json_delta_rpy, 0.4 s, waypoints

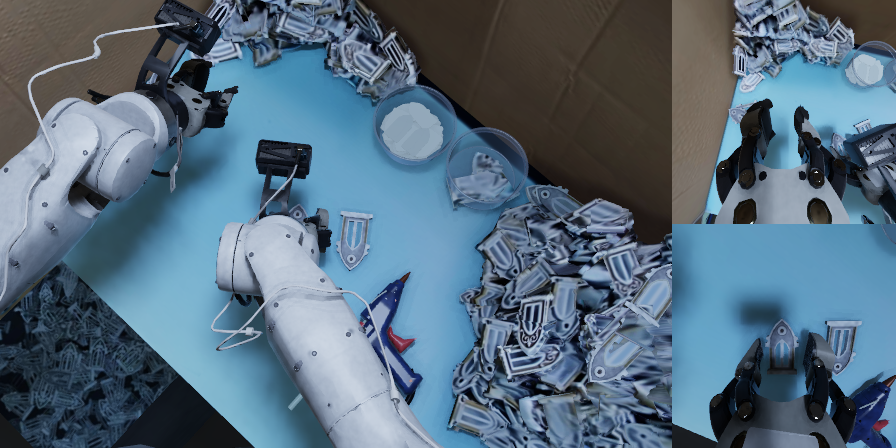R 478 149 16, 46 10 -88, 26 -97 3, 59. L 575 294 150, 74 -11 -67, -14 -99 0, 28. Camera 202 -20 1022, 28 11 -95, 37 -93 0

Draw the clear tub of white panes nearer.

{"right": {"position": {"x": -6.0, "y": -16.8, "z": 45.5}, "rotation": {"roll": 0.9, "pitch": -0.1, "yaw": 0.0}, "grip": 0.50}, "left": {"position": {"x": 0.2, "y": 0.7, "z": 0.5}, "rotation": {"roll": -0.8, "pitch": -0.1, "yaw": 0.3}, "grip": 0.23}}
